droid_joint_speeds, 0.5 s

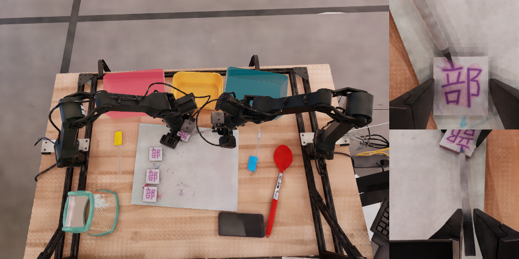R joints -18 99 51 -11 -10 -15, 93 -81 61, -1 54 -84, 100 0 -1, 8. L joints 18 122 79 -36 12 43, 96 44 20, -13 -26 -96, -89 46 0, 49. Camera -220 -9 972, 33 1 -94, -3 -100 -2

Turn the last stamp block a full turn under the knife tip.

[0.00, 0.01, 0.01, -0.02, 0.00, 0.00, 0.99, 0.04, 0.04, 0.10, -0.14, 0.08, 0.33, 0.12]
